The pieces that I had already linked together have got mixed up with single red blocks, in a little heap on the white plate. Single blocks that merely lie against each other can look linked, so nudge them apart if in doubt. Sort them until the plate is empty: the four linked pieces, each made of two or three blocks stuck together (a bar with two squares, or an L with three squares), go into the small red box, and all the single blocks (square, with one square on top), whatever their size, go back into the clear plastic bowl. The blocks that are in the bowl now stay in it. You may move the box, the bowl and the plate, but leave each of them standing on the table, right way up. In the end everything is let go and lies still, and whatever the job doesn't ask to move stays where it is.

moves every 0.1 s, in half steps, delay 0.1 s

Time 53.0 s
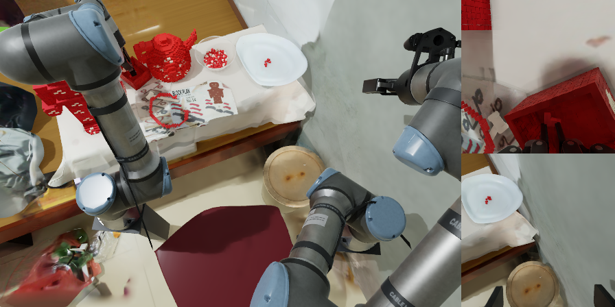C569 R596654352504587550600500492087 L409751431529590468469541586011

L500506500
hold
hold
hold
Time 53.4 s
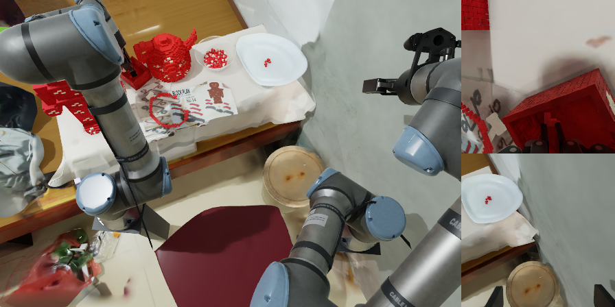C569 R596654352504587550600500492087 L409752431530590468469541586011

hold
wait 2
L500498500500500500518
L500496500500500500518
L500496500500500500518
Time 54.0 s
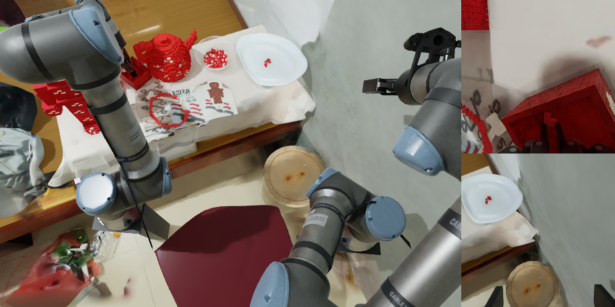C569 R596654352504587550600500492087 L409752431530590468469541586011

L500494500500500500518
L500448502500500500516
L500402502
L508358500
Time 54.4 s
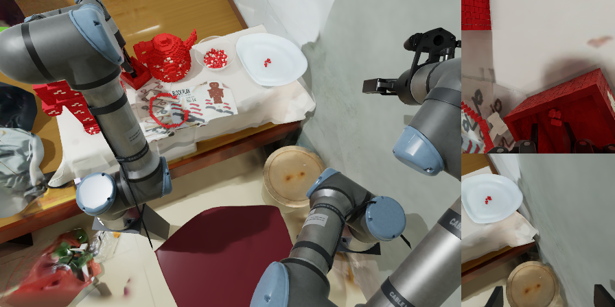C569 R596654352504587550600500492087 L409749431530590467470541586028

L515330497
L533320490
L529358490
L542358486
